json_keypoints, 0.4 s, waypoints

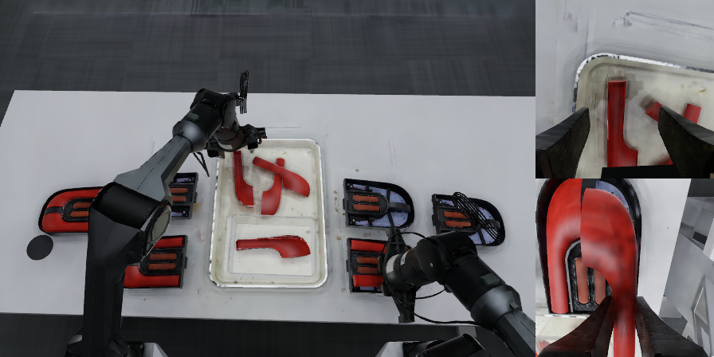R 142 -215 104, 2 14 -99, -100 -2 -2, 20. L 458 84 64, 15 -9 -98, 13 -99 11, 64. Camera 1 -2 856, 43 1 -90, 0 -100 -2
{"right": {"points": [139.8, -231.5, 222.9, 162.0, -214.4, 104.5, 121.9, -215.2, 103.6]}, "left": {"points": [440.0, 94.4, 182.0, 463.4, 42.5, 68.4, 452.3, 125.1, 59.3]}}

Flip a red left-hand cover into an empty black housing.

{"right": {"points": [140.7, -235.2, 211.5, 152.3, -223.8, 92.2, 132.3, -223.9, 91.9]}, "left": {"points": [445.3, 89.8, 177.8, 465.9, 41.4, 61.9, 457.9, 126.0, 56.4]}}
